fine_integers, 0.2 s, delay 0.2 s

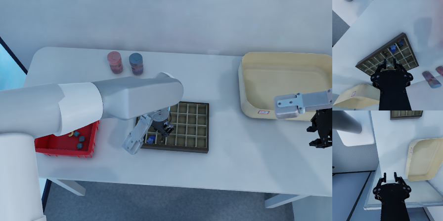R 383 -294 269, 0 -1 -100, 100 2 0, 29. L 443 85 71, 2 0 -100, 54 84 1, 23. Camera 122 37 862, 45 4 -89, 9 -100 0
38284,-29415,26852,22015,22385,-84,2933,44292,8518,7117,8854,30002,143,2343

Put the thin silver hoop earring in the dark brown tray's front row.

38287,-29414,26842,22009,22394,-103,2980,42865,4979,6222,9334,30056,27,1890
